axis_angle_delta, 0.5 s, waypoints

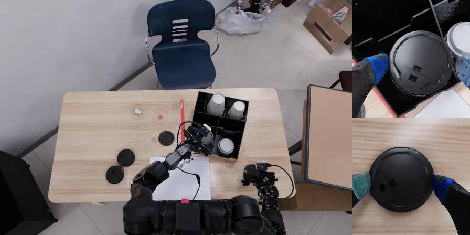R 211 -338 21, 58 2 -81, 4 -100 0, 75. L 367 -94 121, 53 -50 -68, -69 -73 0, 79. Camera -20 46 1293, 38 0 -92, -1 -100 0

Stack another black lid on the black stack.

right position: 0.1 0.7 1.8; rotation: -0.41 -0.57 0.71 0.2; gripper: 6.2
left position: -0.1 1.9 1.6; rotation: 0.67 -0.12 0.74 0.7; gripper: 9.4
